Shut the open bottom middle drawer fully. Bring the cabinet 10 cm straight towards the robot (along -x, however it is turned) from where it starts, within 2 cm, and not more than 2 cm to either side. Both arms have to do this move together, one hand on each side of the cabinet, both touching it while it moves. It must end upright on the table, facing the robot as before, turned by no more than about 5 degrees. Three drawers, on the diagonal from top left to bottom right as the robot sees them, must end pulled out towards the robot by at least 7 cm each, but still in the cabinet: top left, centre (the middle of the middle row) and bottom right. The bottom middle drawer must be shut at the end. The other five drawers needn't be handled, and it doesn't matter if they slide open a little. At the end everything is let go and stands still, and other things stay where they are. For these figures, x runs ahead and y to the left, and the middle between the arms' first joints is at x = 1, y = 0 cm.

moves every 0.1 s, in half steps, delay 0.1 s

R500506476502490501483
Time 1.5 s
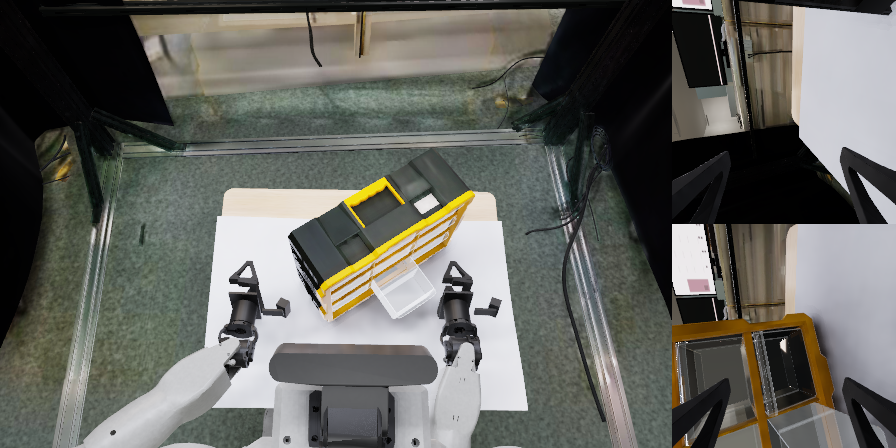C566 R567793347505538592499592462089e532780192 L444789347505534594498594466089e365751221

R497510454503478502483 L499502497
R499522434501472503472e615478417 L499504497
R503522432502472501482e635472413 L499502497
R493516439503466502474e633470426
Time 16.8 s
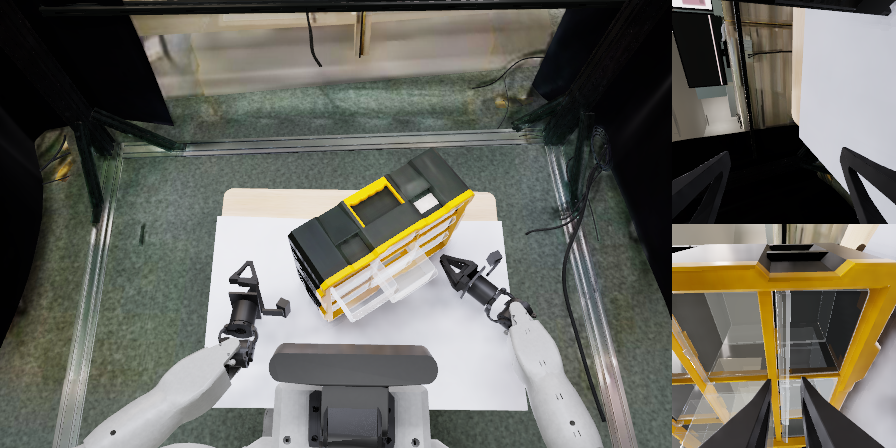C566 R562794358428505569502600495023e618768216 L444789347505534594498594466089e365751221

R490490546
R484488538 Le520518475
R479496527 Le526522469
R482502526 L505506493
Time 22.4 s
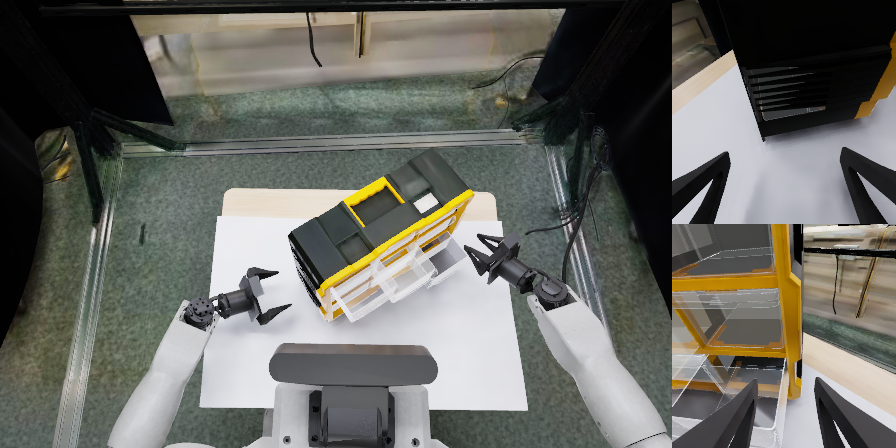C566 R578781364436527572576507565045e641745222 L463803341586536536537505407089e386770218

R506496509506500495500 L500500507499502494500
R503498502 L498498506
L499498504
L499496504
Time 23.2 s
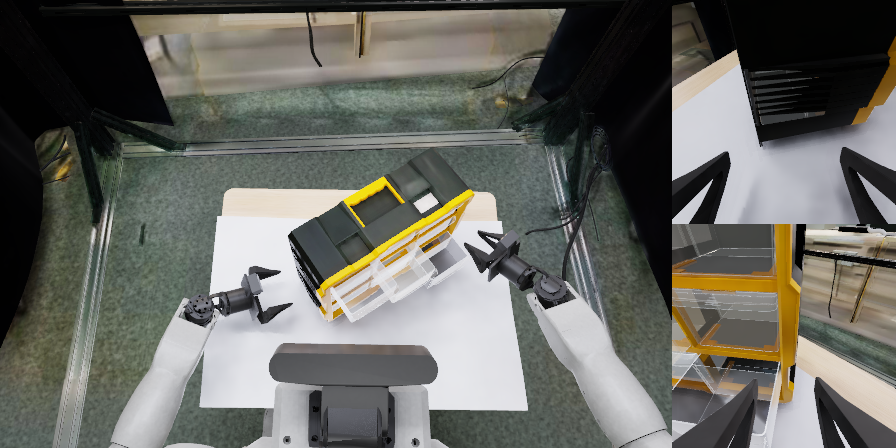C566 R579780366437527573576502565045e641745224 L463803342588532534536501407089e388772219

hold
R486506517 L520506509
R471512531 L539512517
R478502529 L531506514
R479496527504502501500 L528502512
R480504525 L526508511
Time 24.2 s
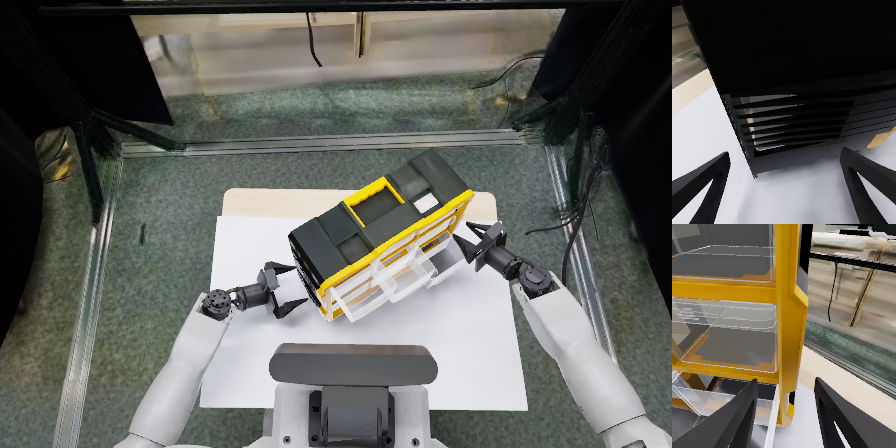C566 R573783373437526573576500565045e637751230 L474806345589532534535502406089e393776224

R492500512 L512502501
R493500510 L509500501
R492502512 L511500498
R490500515 L512500496
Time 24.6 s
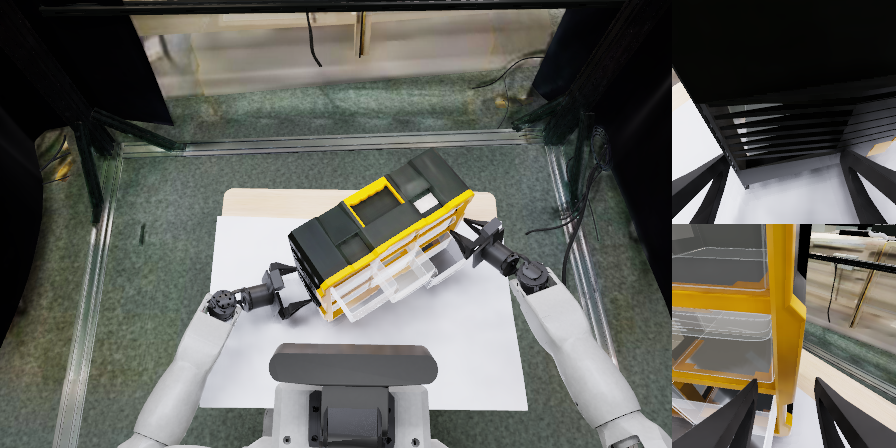C566 R571782376437526573576500565045e636753232 L476806345589532534535501406089e395777224

R490500515 L515502493
R493500510 L511500495
R497500505500500500460 L505500496
R497502501500500500460 L505500496
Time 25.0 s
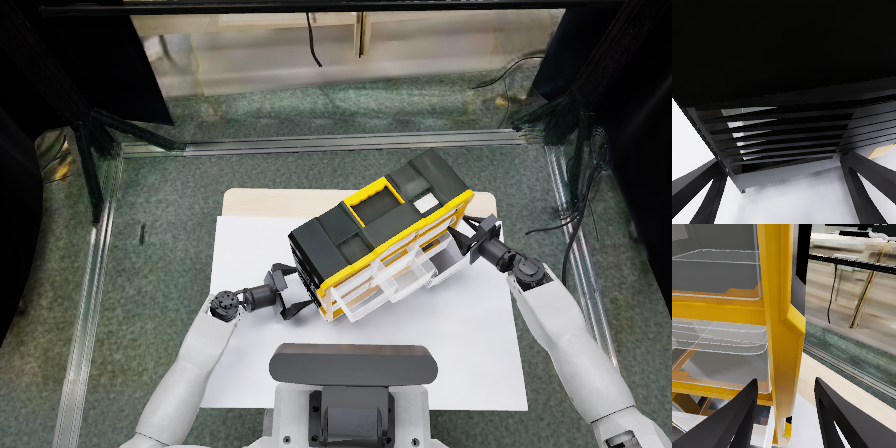C566 R570782378437526573576500565037e635754234 L477807345588532534535501406089e396777224

R497502501500500500471 L505498496
R499502502500500500485 L505498496
R499502502498500499484 L504498498
R499502502500500500484 L504498498
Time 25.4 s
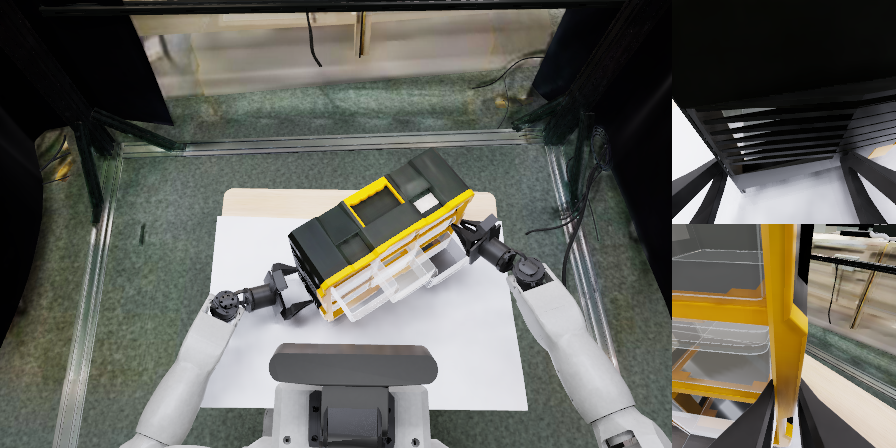C566 R570782378437525573576500565017e635754234 L477807345588533534535502406089e396777224

hold
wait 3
R498502474 L500500476
R496502449 L499500451
R495508429 L497502430
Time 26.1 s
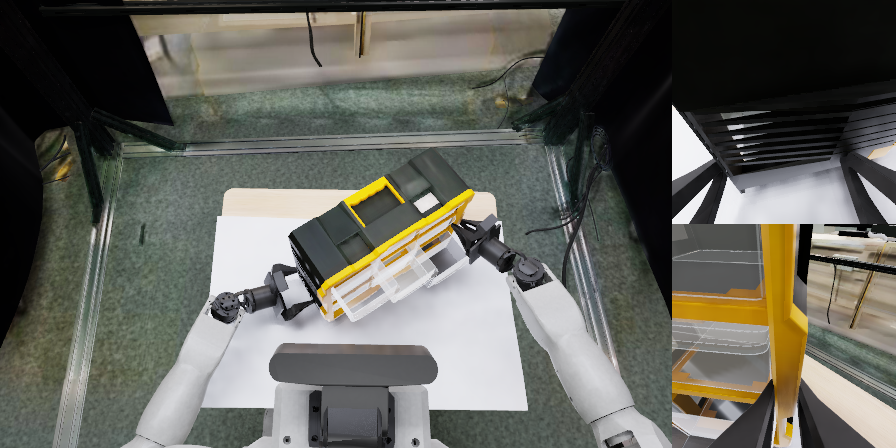C566 R570782377438525575577500564017e635754233 L478806344587532536537503407089e395776221

R490508418 L495508419497504501500
R486506418497494501490 L492512419496504502500
R483506415497494501490 L491512421496504502500
R480506419497494501490 L489512427
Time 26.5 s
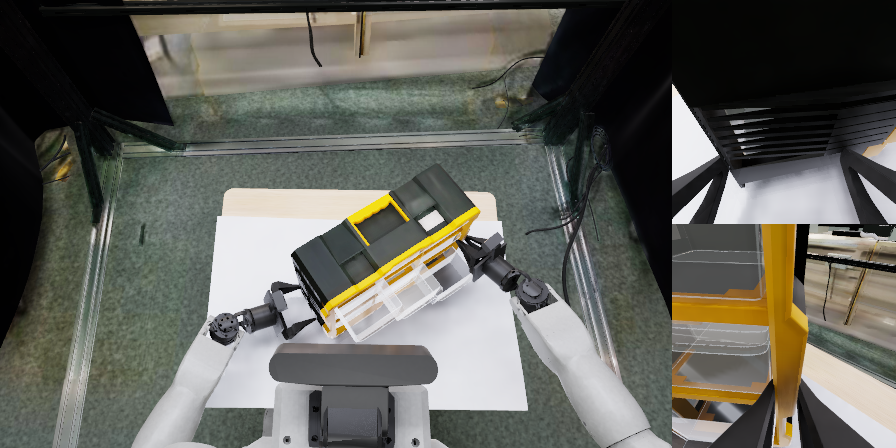C566 R572782365441525576579500561016e639748223 L478805331588531537538502407089e393773210

R478506422497492501490 L491512431
R479506439497492501490 L492512448
R478506454497492501490 L493512461
R480504469497492501531 L493512478
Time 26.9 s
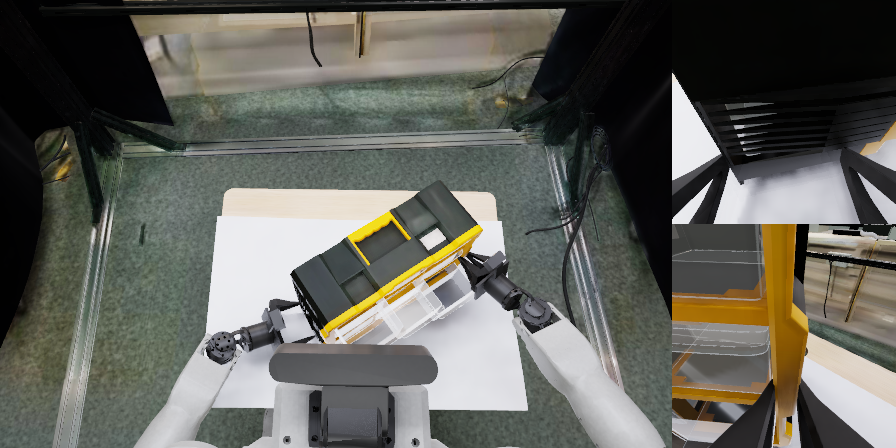C566 R572782356441526577579499561016e642743215 L477805321588531536538501407089e391769202

R481504478497492501531 L495510487
R482502483499494502525e497504493 L494508491
R495500494499498502506e496504495 L494508491
R496498495 L496508492
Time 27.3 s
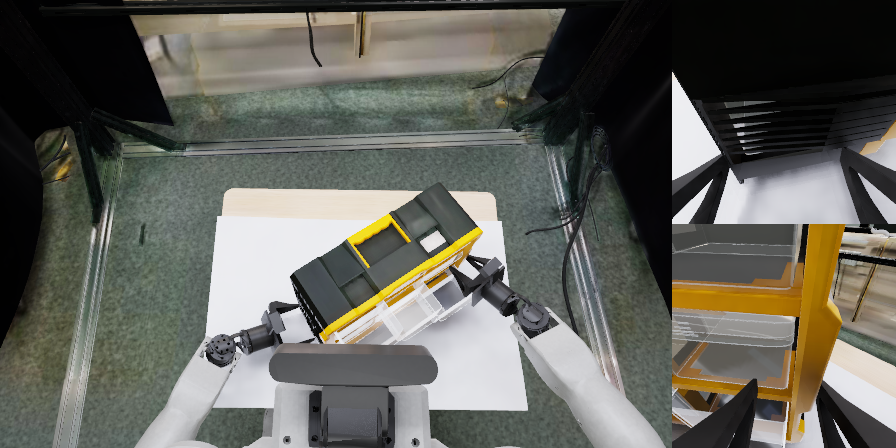C566 R569784352438527574577499564045e642742214 L477805320588531536538501407089e391768201

R497496498 L496508492
R497498498 L496508492
R513498485 L474506499
R525498474 L459504503
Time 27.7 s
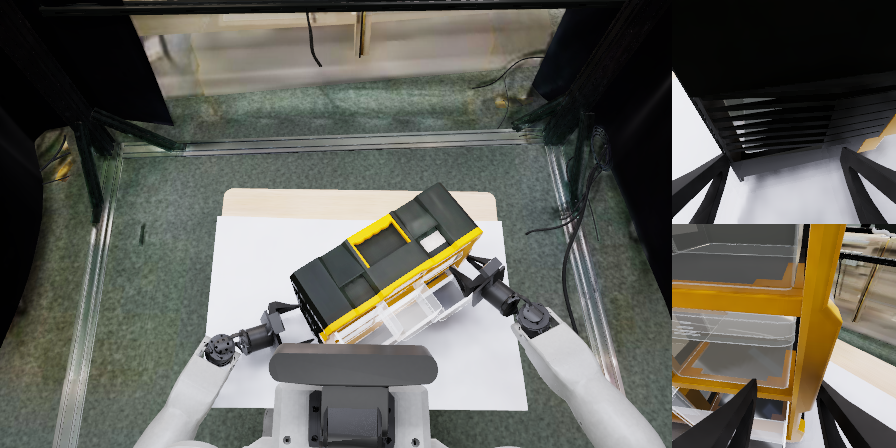C566 R569783352438526574576500564046e643741213 L477806319588532535536502407089e390768201

R526506469 L457502509
R522508474 L464500507
R515502481 L469494503
R515500486 L475496497
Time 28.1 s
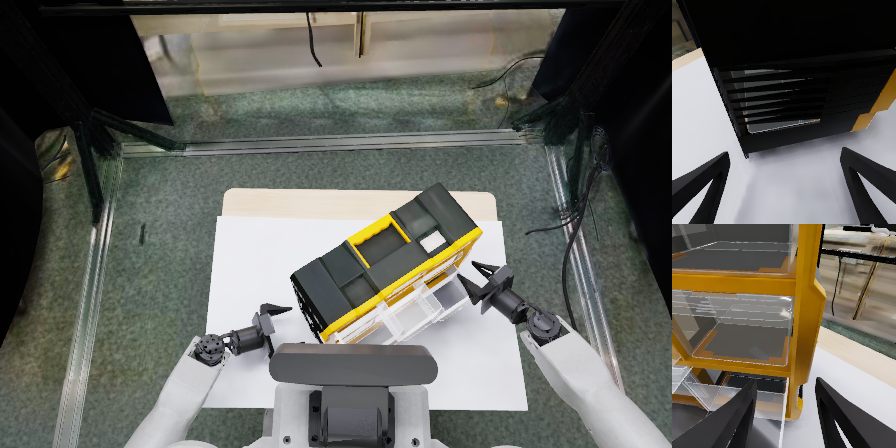C566 R574783347438527574576500564046e644737209 L470807318589532533534501406089e387765200

R512500489 L481496496
R511502491 L483494500
R508500491 L484494501
R510498492 L483494503
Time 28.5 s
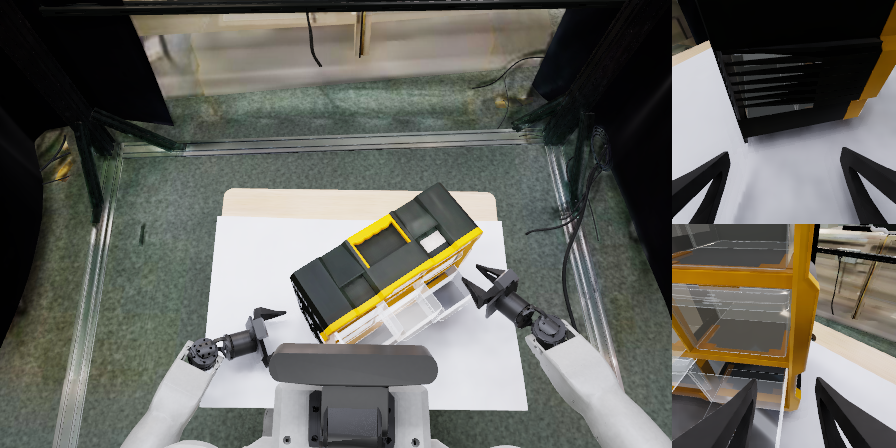C566 R576783345438527574576500565046e645734207 L467807316589533532534500406089e385763198

R510498492 L484494501
R508500496 L488494504
R504502498 L493494507
L496494509
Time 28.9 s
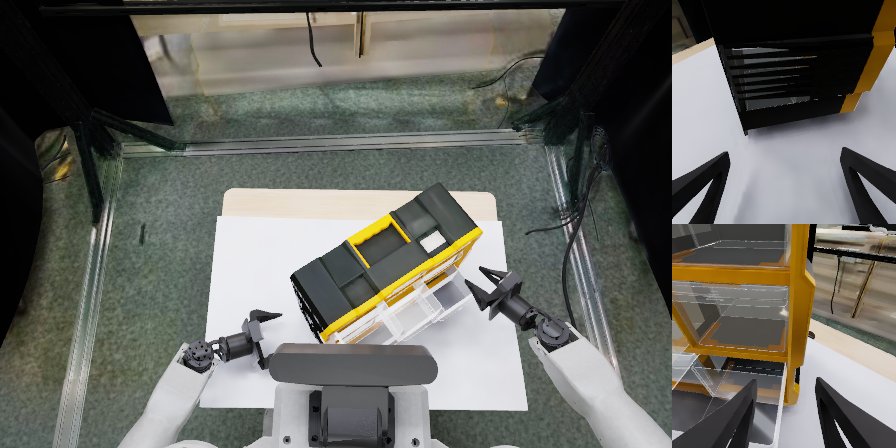C566 R577783343438527573576500565046e646733206 L465807314589533532534500406089e384762197

L497494512
L497494512
L498494511
L498496506
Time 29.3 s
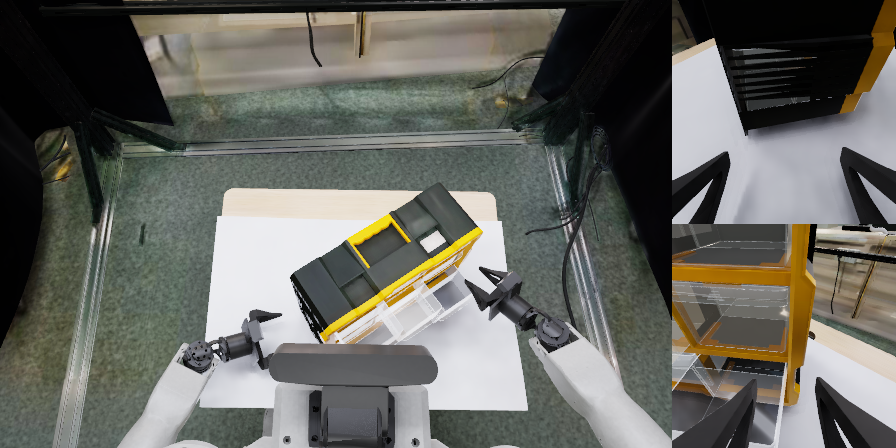C566 R577783343438527573576500565046e646733206 L465807315589533532534500406089e384761197

hold
hold
hold
hold
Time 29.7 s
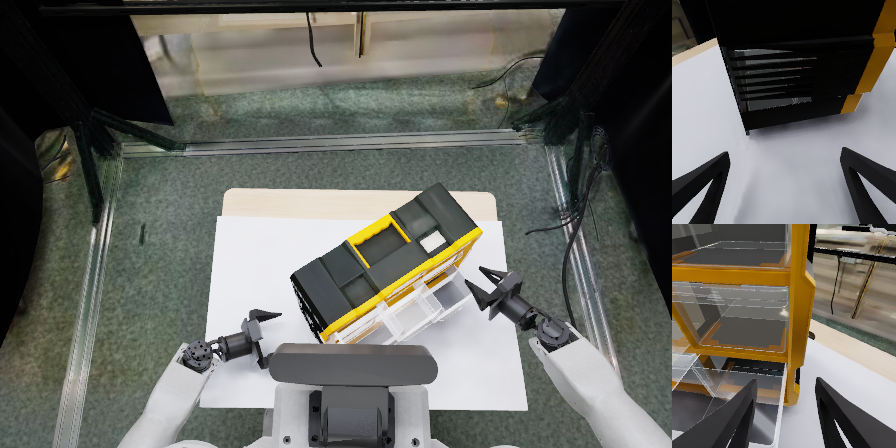C566 R577783343438527574576500565046e646733206 L465807315589533533535500406089e384761197

hold
hold
hold
hold
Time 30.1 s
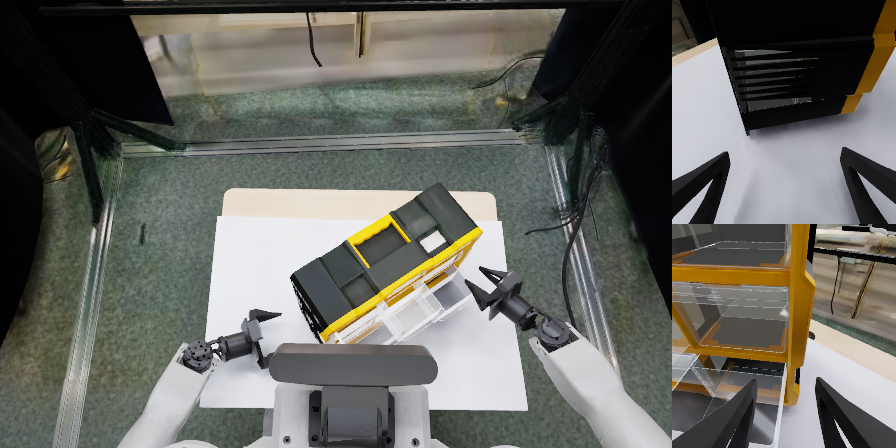C566 R577783343438527574576500565046e646733206 L465807315589533533535500406089e384761197

done
